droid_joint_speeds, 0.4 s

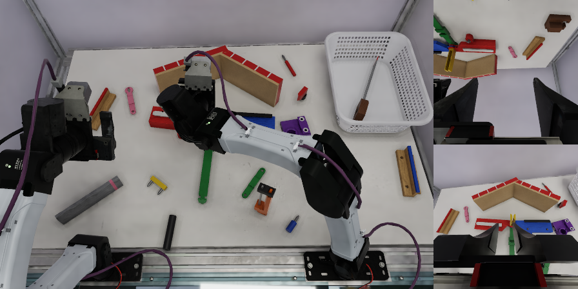R joints 56 113 93 -14 55 32, 388 53 196, 95 -5 -32, -6 -100 -4, 34. L joints -6 50 65 -57 -1 0, 226 285 249, 75 -7 -66, 9 100 0, 88. Camera -177 -14 929, 50 3 -87, 0 -100 -3

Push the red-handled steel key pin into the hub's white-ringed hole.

[-0.20, 0.15, 0.21, 0.22, -0.15, 0.01, 0.63, 0.00, 0.00, 0.00, 0.00, 0.00, 0.00, 0.01]
